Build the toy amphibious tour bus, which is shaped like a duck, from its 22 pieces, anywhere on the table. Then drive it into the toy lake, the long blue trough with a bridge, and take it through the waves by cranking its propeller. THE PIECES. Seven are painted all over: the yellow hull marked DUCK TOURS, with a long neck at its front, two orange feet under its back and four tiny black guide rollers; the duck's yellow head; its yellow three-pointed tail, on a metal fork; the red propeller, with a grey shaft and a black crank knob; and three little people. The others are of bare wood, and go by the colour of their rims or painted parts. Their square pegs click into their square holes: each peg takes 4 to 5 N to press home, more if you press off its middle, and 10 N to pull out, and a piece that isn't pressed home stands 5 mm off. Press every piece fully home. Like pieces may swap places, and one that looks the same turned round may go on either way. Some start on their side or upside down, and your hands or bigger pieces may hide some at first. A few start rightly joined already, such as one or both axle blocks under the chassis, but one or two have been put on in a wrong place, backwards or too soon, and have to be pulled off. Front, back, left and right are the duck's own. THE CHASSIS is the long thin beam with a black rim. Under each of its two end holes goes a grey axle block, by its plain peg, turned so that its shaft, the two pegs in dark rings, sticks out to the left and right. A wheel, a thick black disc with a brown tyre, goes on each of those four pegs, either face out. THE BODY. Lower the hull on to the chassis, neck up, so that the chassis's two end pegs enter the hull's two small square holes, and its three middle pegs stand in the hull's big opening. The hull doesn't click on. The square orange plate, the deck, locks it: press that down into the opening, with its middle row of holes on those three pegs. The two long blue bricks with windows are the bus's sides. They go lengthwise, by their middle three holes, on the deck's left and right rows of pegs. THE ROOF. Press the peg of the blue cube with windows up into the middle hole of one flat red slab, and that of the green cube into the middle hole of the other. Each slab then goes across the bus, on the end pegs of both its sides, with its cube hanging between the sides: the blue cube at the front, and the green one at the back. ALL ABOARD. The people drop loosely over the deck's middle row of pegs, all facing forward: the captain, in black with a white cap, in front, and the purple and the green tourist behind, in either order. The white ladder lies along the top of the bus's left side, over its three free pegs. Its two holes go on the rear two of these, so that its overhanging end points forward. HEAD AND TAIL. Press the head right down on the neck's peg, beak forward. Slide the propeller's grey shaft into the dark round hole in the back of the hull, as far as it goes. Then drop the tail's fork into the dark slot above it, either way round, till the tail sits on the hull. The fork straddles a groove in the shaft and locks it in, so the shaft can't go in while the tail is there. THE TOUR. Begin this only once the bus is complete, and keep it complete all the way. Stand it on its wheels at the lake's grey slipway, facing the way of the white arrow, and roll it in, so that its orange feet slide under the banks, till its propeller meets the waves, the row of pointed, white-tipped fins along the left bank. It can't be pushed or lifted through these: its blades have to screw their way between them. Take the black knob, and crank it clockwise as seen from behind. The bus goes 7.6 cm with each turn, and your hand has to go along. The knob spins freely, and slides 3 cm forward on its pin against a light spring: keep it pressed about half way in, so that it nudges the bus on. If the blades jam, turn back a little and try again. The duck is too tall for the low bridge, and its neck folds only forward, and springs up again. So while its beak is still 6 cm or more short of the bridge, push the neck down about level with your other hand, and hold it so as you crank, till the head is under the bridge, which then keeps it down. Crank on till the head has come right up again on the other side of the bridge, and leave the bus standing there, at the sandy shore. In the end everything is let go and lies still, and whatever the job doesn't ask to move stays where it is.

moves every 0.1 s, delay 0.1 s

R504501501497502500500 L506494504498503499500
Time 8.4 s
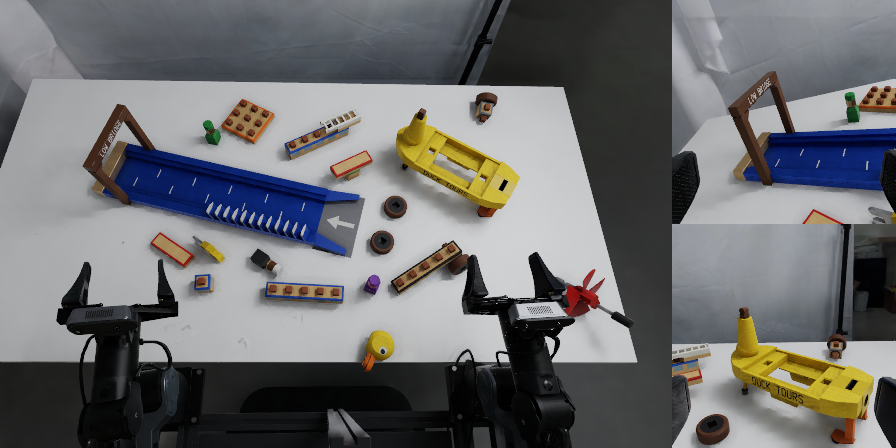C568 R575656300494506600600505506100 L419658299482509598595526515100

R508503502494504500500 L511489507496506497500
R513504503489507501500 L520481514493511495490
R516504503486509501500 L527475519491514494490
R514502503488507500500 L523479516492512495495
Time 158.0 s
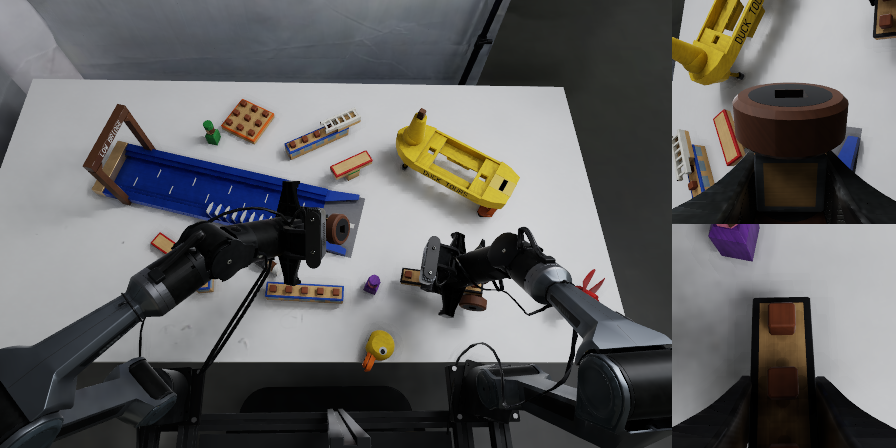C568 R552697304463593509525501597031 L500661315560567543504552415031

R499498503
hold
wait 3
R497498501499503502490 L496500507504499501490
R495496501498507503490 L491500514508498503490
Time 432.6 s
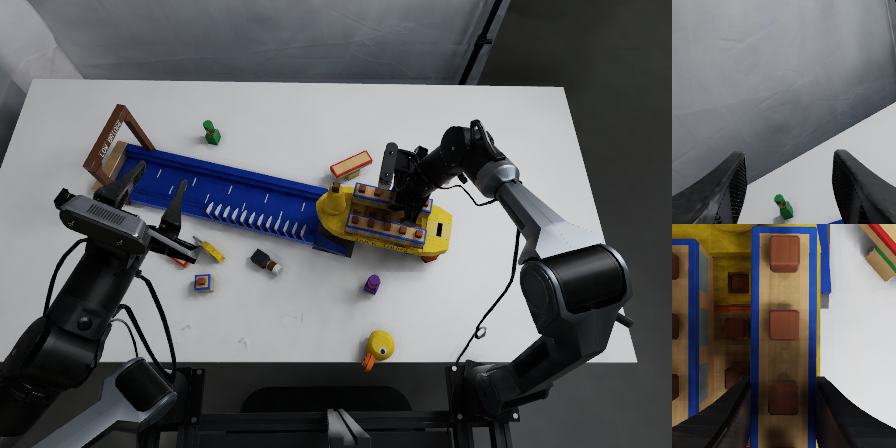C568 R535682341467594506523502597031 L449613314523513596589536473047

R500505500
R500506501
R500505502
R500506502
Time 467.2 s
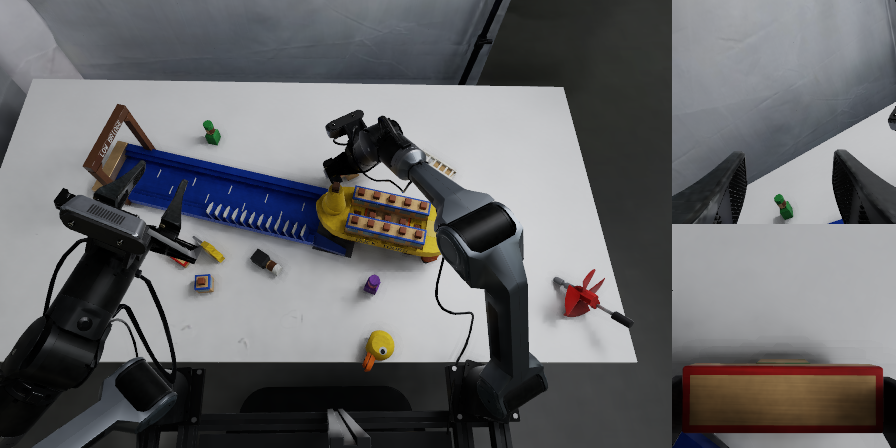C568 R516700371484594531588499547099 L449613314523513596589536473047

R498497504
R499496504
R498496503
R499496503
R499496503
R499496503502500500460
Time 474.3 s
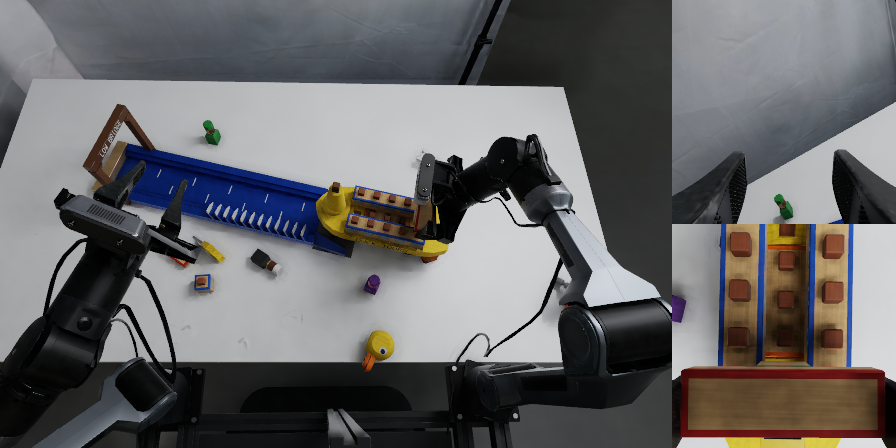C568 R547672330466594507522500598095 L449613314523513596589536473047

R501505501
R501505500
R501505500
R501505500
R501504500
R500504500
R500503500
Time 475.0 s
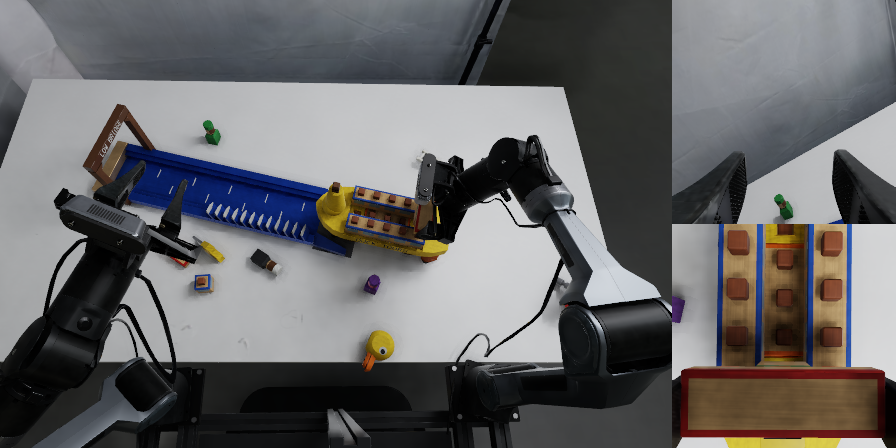C568 R547672330466594508522500597095 L449613314523513596589536473047

R500503500
R500503500
R500503500
R500503500
R500503501
R500502501
R500502500
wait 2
R500503501
R500504501
R500504501
R500505500
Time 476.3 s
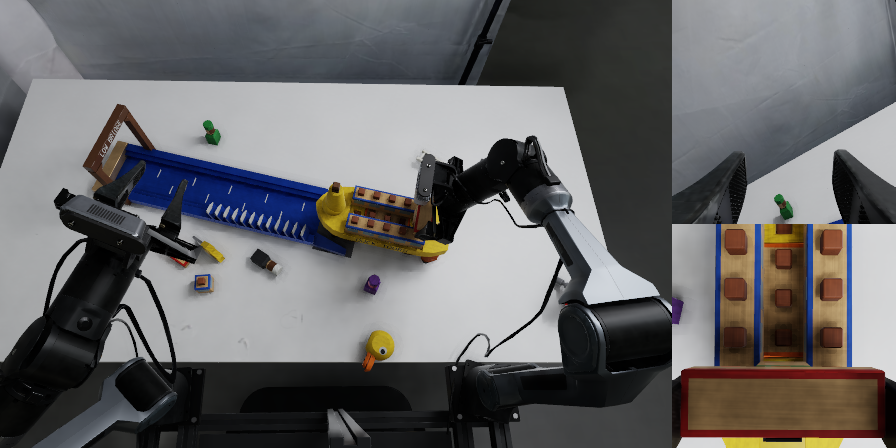C568 R547673331466594508523501597095 L449613314523513596589536473047

R500505500
R501505500
R501505500
R500505500
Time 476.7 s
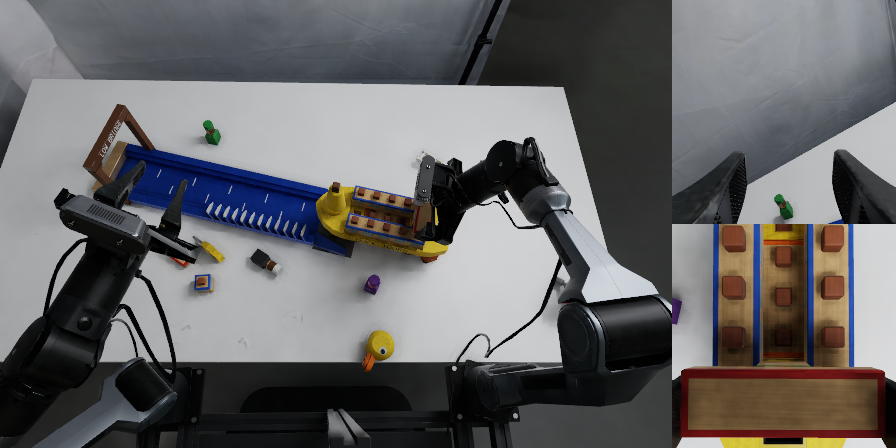C568 R547674331466594508524501597095 L449613314523513596589536473047

R500508500
R500511500
R500508500
R500508501
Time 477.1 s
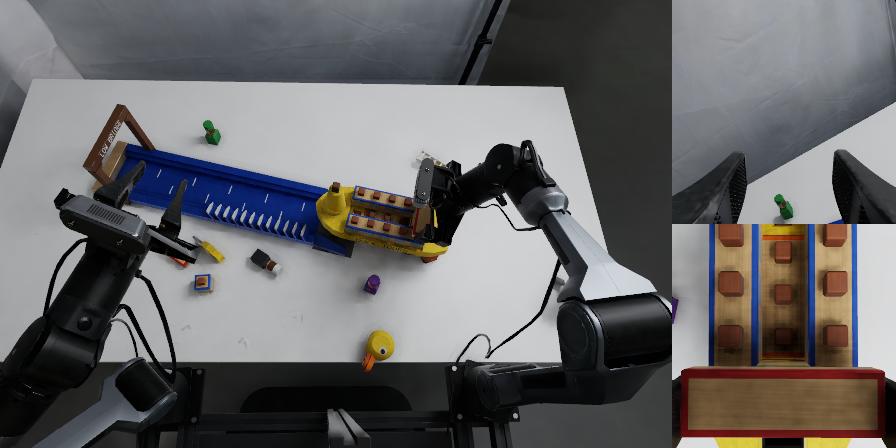C568 R547677331466594508524501597095 L449613314523513596589536473047

R500507500
R500507500
R500506500
R500506500
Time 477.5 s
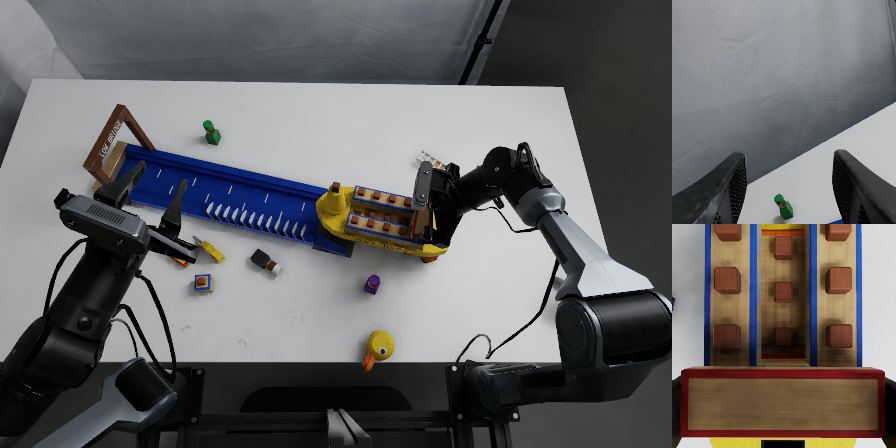C568 R547679331466594508524501597095 L449613314523513596589536473047

R501505500
R501505500
R500505500
R500505500
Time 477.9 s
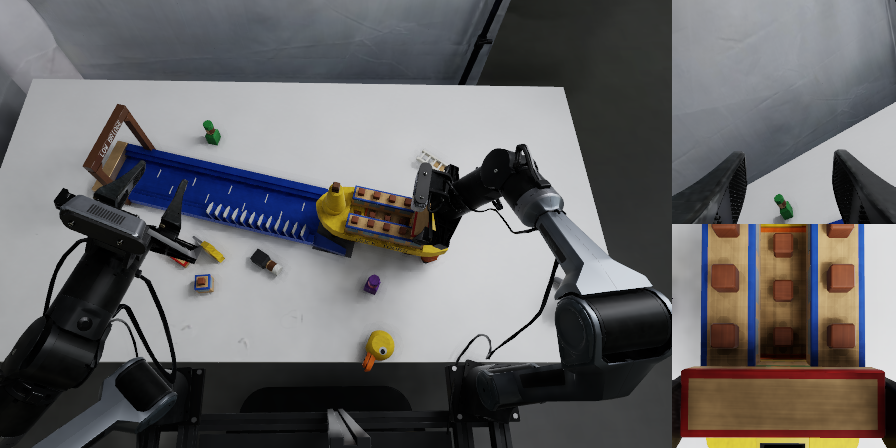C568 R547680331465594508523501597095 L449613314523513596589536473047

R500505500
R500504500
R500503500
R500502499
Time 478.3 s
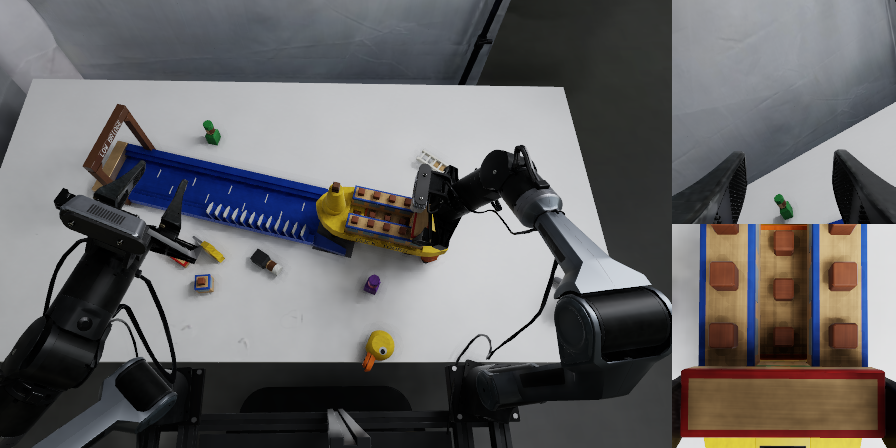C568 R547681331465593508523501597095 L449613314523513596589536473047

R500502498
R499502499
R497502500
R499502501
R502502502
R503501501
R503501500
R501502499
R499502498
R499502499
R500502500
R501505499499500498490
R503509497498499497490
R504512496497499497490
R505515495496499496490
R505515495496499497490
R506517494495498496490
R507520492494498495490
R508522490494497495490
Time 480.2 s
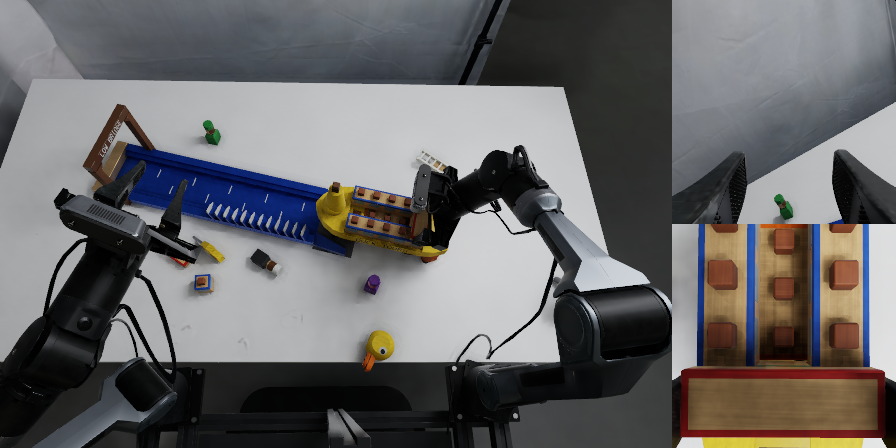C568 R547681331465593507523501597095 L449613314523513596589536473047

R509523488493497494490
R510526486492497493490
R510529484490496493490
R511529483490496493490
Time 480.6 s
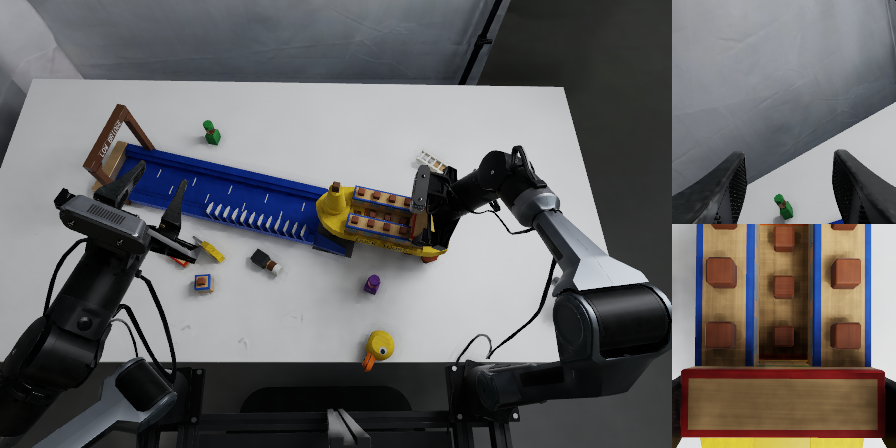C568 R547682331466594507523501597095 L449613314523513596589536473047

R512531481489496493490
R513532480489496492490
R514533479488495492490
R514532480488496492490
R514532480489496492490
R514532480489496492490
R514532480488496492490
R513529482490496493490
R511525484491497494490
R510523486492497494490
R509520488493497495490
R507517490494498496490
R506515491495498496490
R505514491495499497490
R505516491495499497490
R506516491495499497490
R505516491494499497490
R506516491494499497490
R506516491495499497490
R505516491495499497490
R505516491494498497490
R506516491494499497490
R504511493496499498490 L499506505497498499500
R501507495498500499490 L497512509494496498500
R500504497499500500490 L495522515489492496500
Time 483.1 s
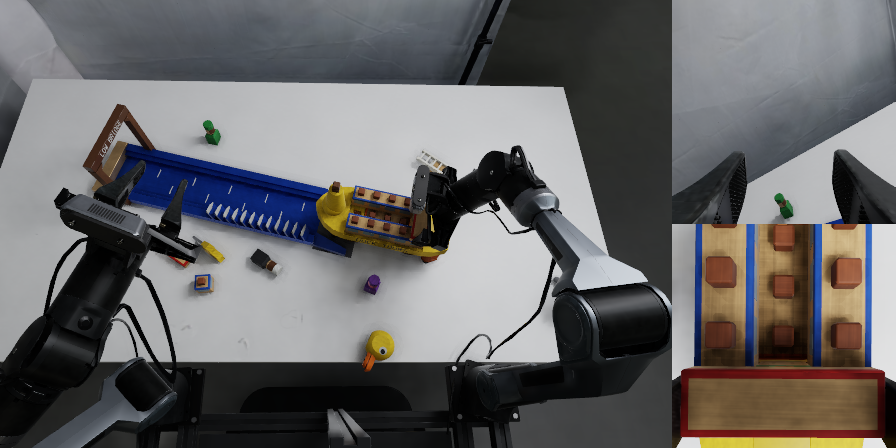C568 R547682331466594507522501597095 L449614315522514596590535474047

R500501499499501500490 L494528518486490495500
R500502499499500500514 L491534520483488493500
R500502498499500500506 L489538521481486493500
R502497498499500500505 L487539519480485492500
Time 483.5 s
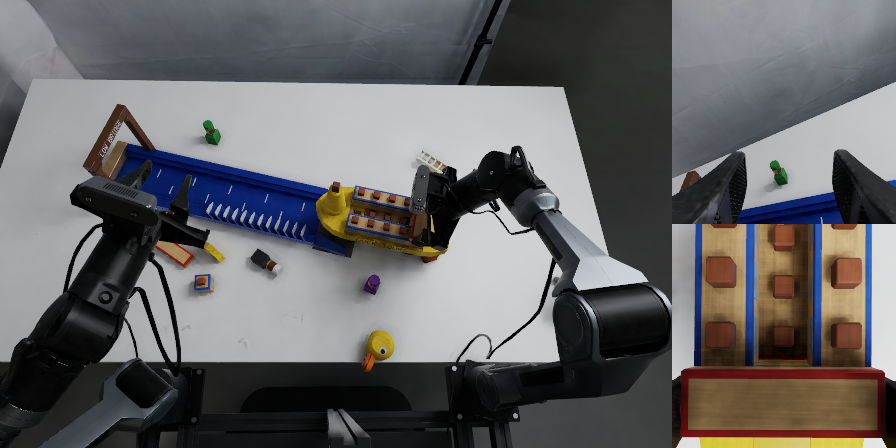C568 R547682331466594507522501597097 L446623321512528595594527480047

R504492498 L486540517481485492500
R507484498 L485540515481485491500
R508476497 L485540513482484491500
R509472496 L484539511482484491505
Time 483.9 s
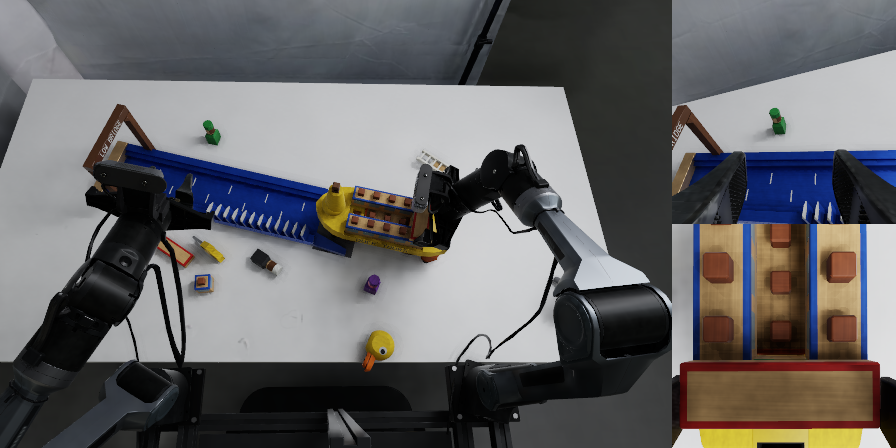C568 R548681331466594507523501597099 L442636327500547588598516491047

R510471496 L483539509482483491505
R509477496 L483539507483483491500
R508481495 L483538505483483491500
R506488495 L483537503484483491500
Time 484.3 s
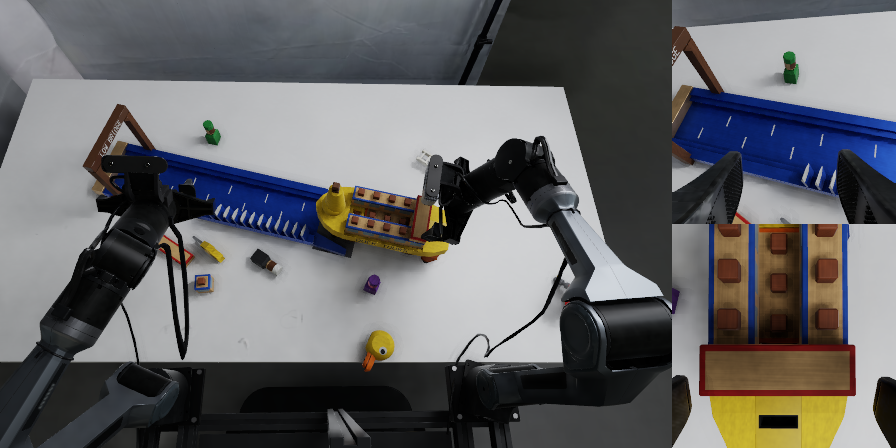C568 R551673331465593507523501597099 L436650331489565575599507508051

R505492496 L484536502484483491500
R503494497 L484536500484482490500
R503495498 L484536498484482490500
R503495498 L485535496484482490500
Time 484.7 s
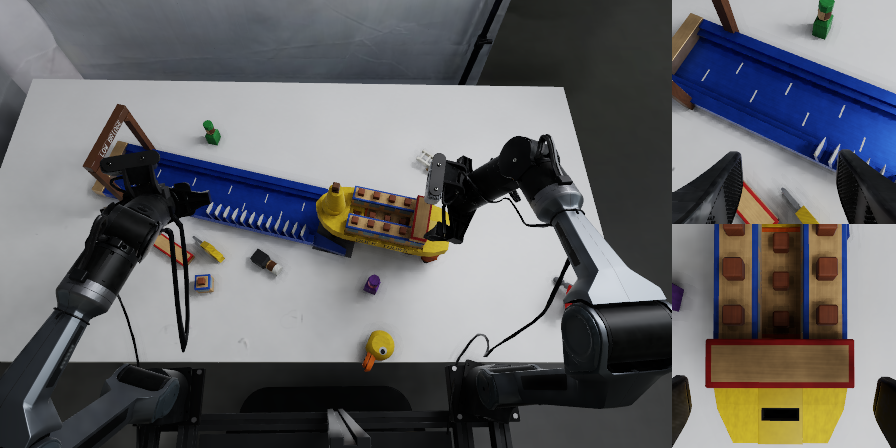C568 R551672330465593507523501597099 L430663332483579560596501526051

R503495497 L485534495485482490500
R503495497 L486533494485482490500
R503495497 L487533493485481490500
R503495497 L488532491485481490500
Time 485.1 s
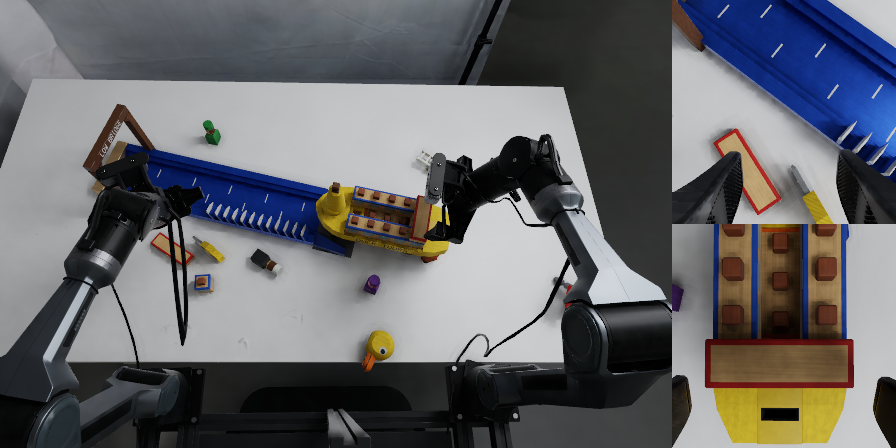C568 R551672330465593507523501597099 L425674331482589542589497546051

R503495497 L489531490486481490500
R503495497 L490530489486481489500
R502496498 L490529489486481489500
R501497499 L494519492490487493500
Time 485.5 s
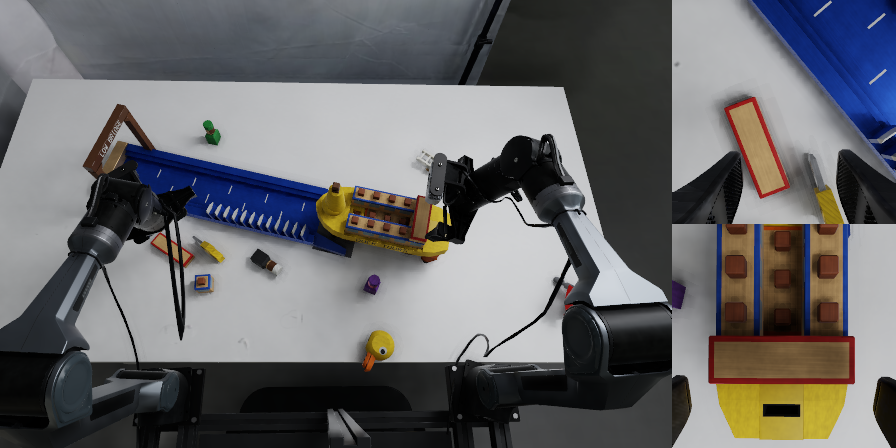C568 R552671330466594507523501597099 L420684328485596524577496564051

L496516492491488493500
L497515492492488494500
L496516492492488493500
L497514492492489494500
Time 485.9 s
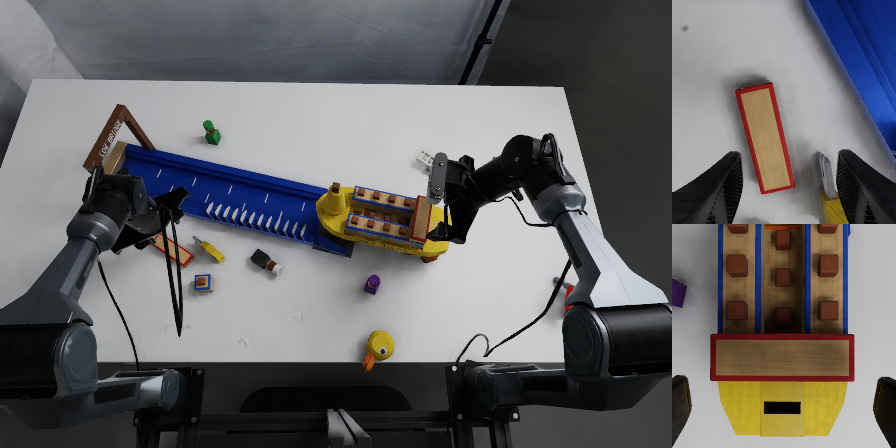C568 R552671330466594507523501597099 L418690326489599513567497575051

L498512492493491495500
L499510493494492495500
L500509493495493495500
L500506494496494496500
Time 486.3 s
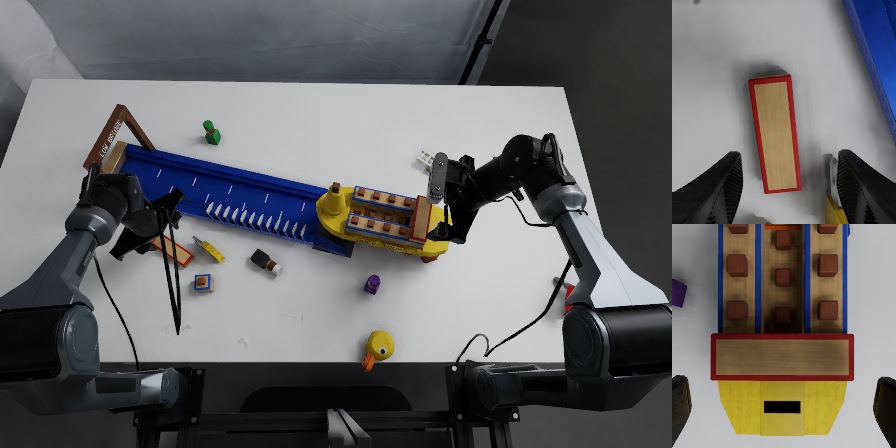C568 R552671330466594507523501597099 L417694324494600506559499581051

L500506494495494497500
L500507494495494496500
L501506495495495497500
L501503496497497498500
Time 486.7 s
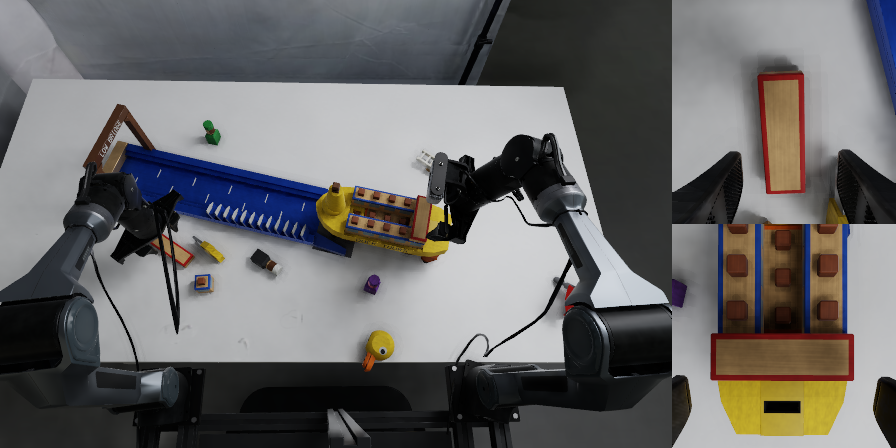C568 R552671330466594507523501597099 L416697323496600502554500584051

L502501497
L502500497
L502500497
L502500497
L502500497
L502500497
L501500498
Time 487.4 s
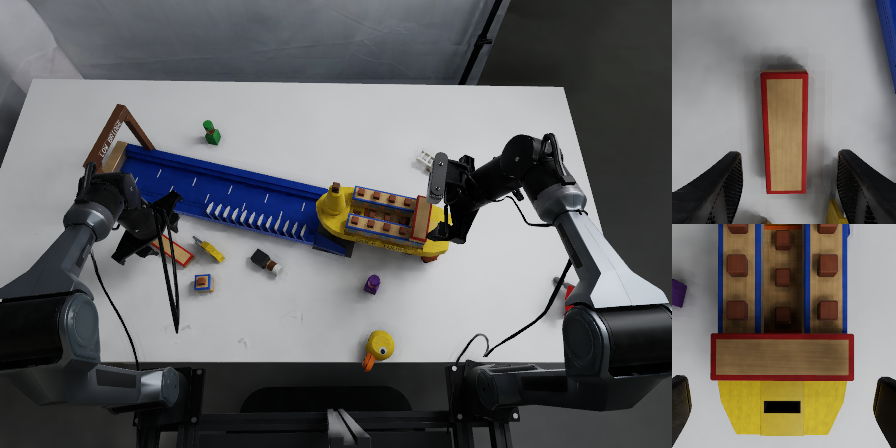C568 R552671330466594507523501597099 L416697323497600501552501585051

hold
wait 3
L500505499
L500510499
L500518500
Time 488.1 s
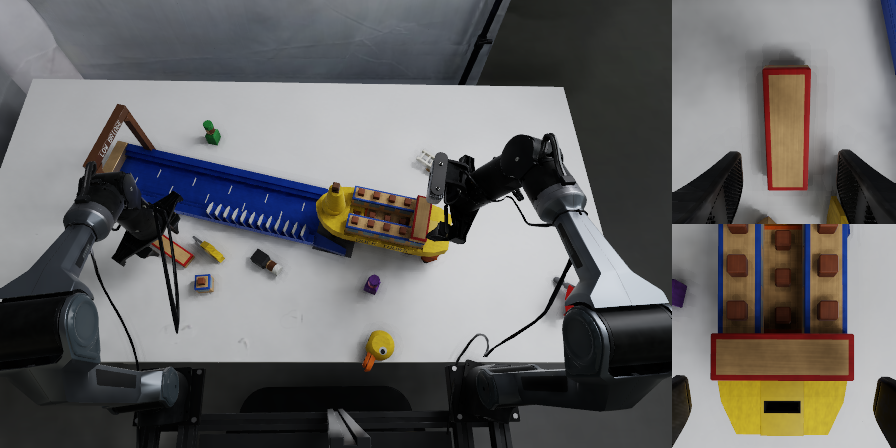C568 R552671330466594507523501597099 L417697322498600500552501585051

L500525499
L500527500
L500525500
L500520501
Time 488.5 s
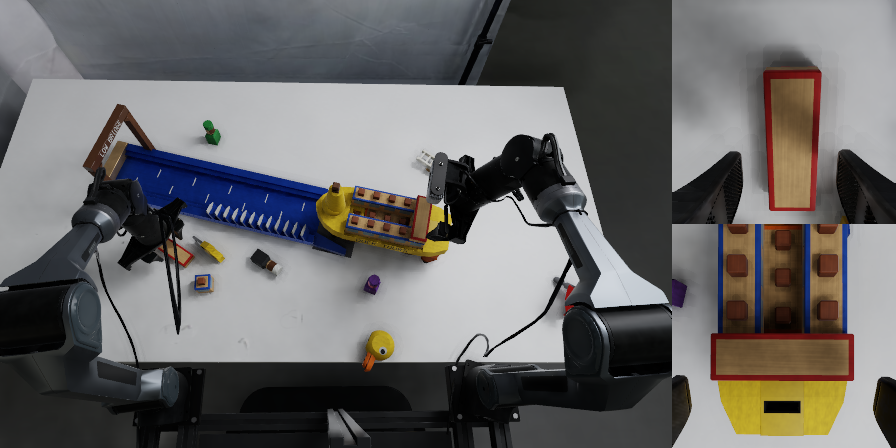C568 R552671330466594507523501597099 L417703322498600498552502585051

L500516501
L500512501
L500509500
L500506500
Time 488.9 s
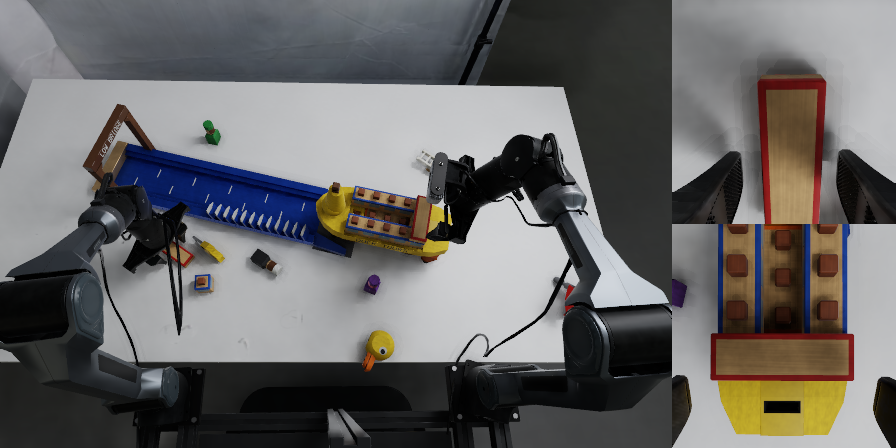C568 R552671330466594507523501597099 L417709322498600499552502585051

L501504500
L501503500
L500503499
L500503499
L500503499
L500503499500500499460
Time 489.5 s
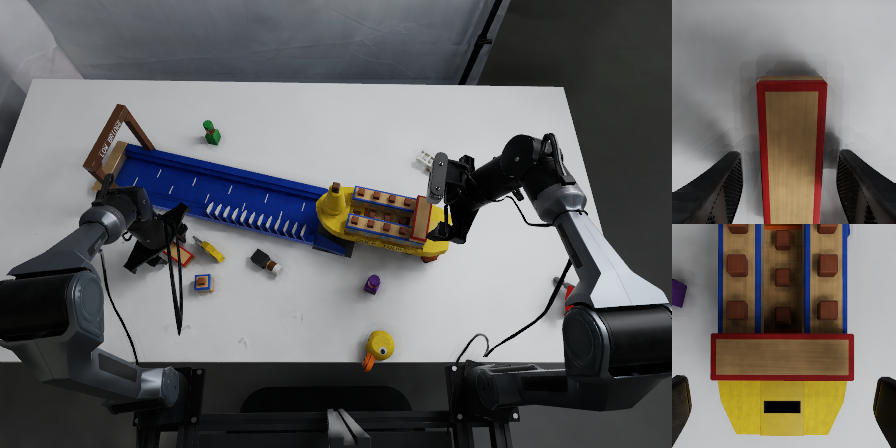C568 R552671330466594507523501597099 L417709322498600499552502585051

L500503500500500499460
L500503500500500500463
L500503500500501500470
L500503500500501500470
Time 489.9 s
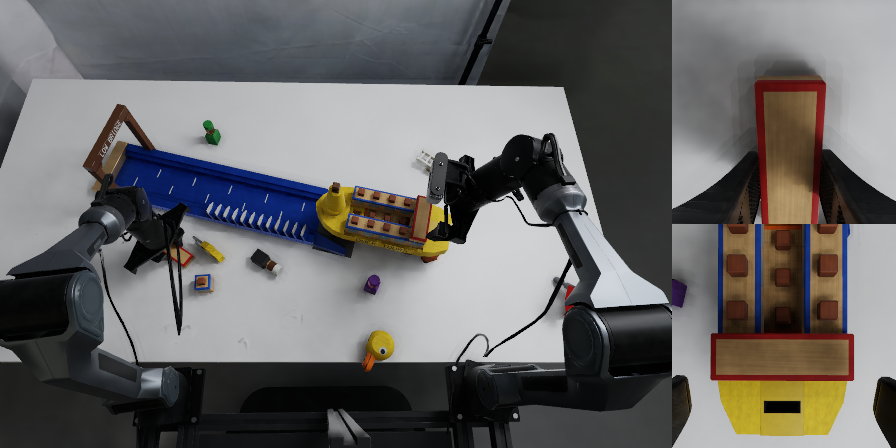C568 R552671330466594507523501597099 L417709322499600499551502586031

L500503500500501500470
L500497500
L500493500
L500484500
L500475500
L500476500
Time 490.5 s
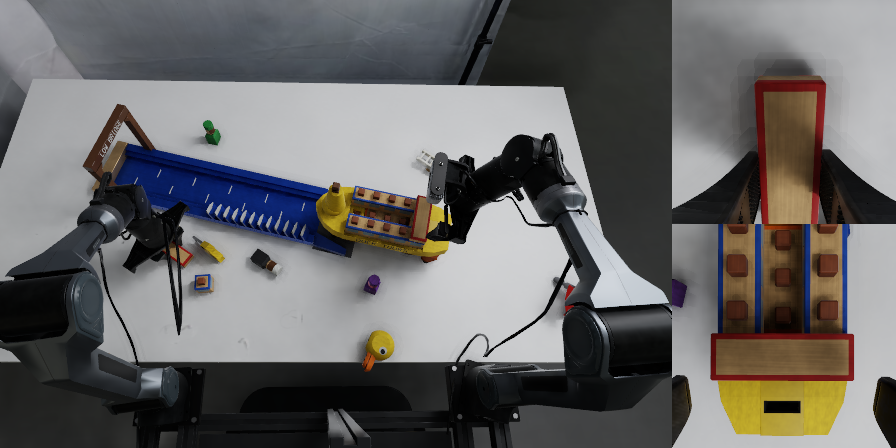C568 R552671330466594507523501597099 L417707322499600498551502586031

L500481500
L500489500
L500493501
L500495501
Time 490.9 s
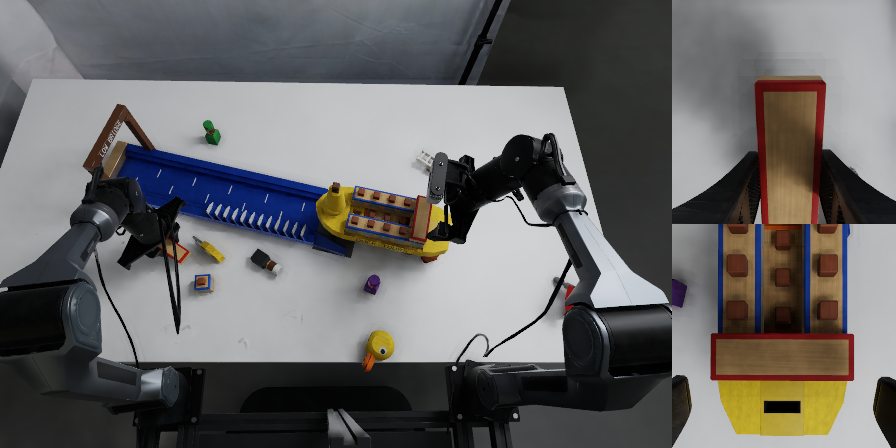C568 R552671330466594507523501597099 L417703322499600498551502586031

L500496501
L500496501
L500496501
L500496501
L499496501
L499497501
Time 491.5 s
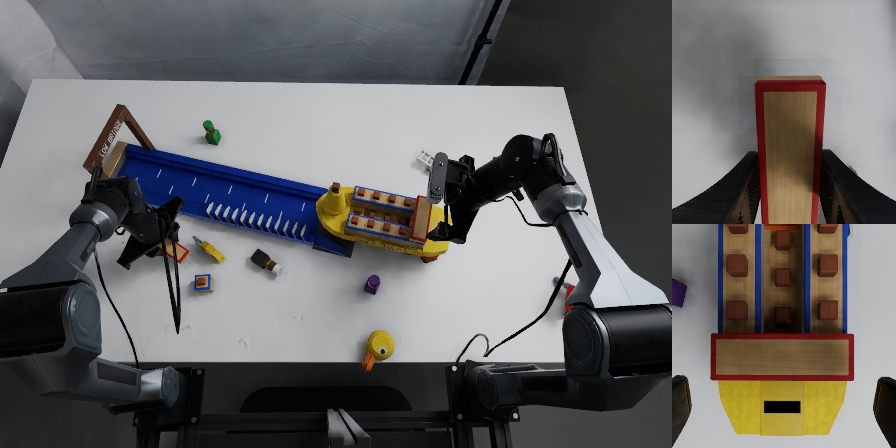C568 R552671330466594507523501597099 L417702322499600498551502586031

hold
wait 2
L501490507504501501490
L502482514508502501490
L503468523513504502490
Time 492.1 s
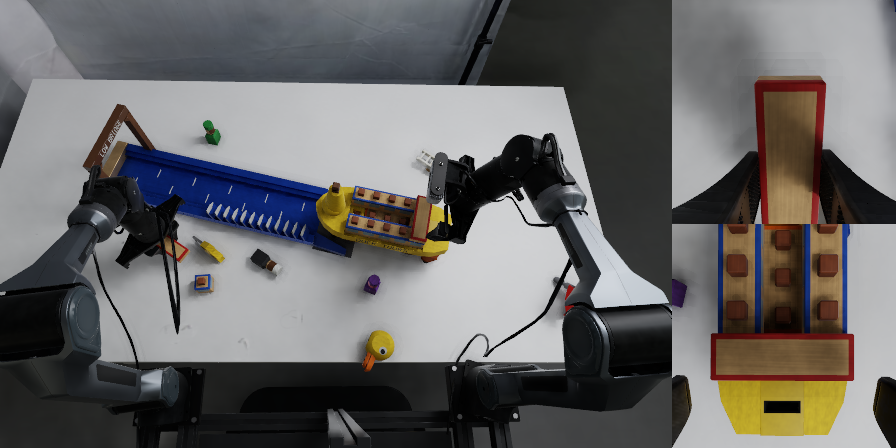C568 R552671330466594507523501597099 L417700323498600501552500586031

L505458528516506502490
L510449528518509503490
L514444525519511503490
L520443518519513503490
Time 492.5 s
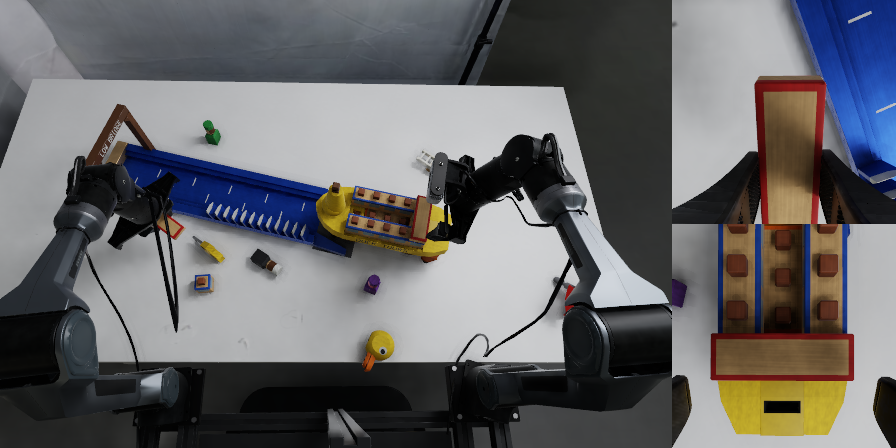C568 R552671330466594507523501597099 L418686332496598520557486581031

L523444512518515503490
L526448503516517504490
L528451498514518504490
L531461490511519504490
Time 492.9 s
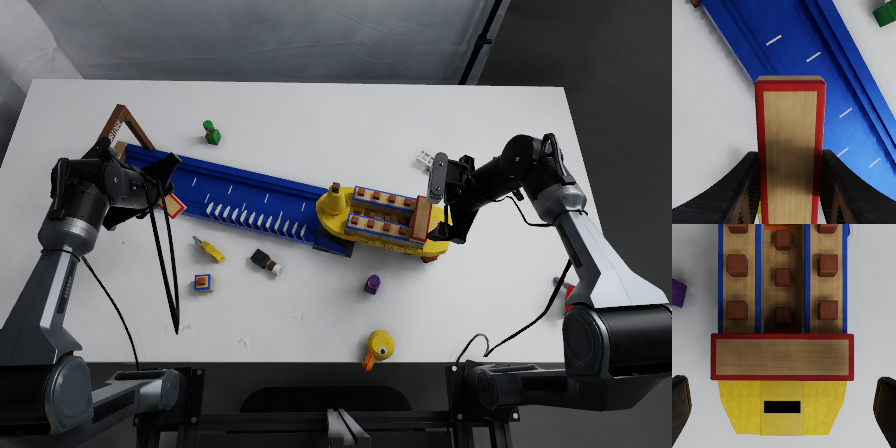C568 R552671330466594507523501597099 L425667336498592539570474567031

L532469484508521505490
L532485477504522505490
L530498473500522506490
L525514470495521506490
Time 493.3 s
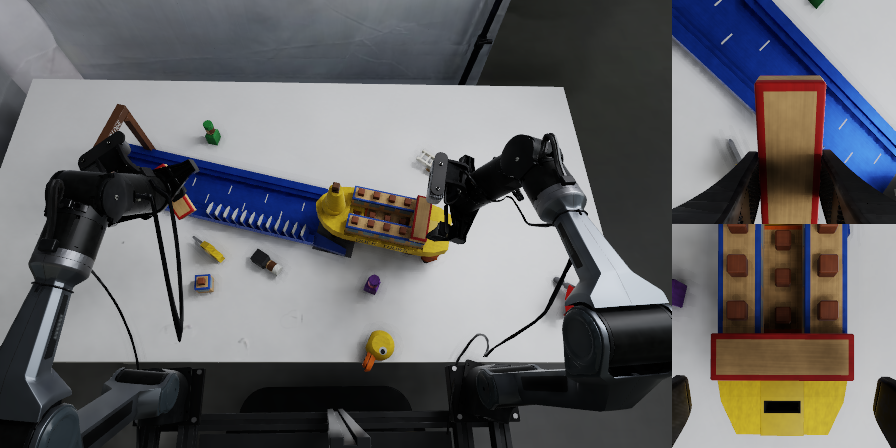C568 R552671330466594507523501597099 L435657330503588547584472547031

L522526468491519506490
L515524476492514505490
L512526476491512504490
L510529475490511504490
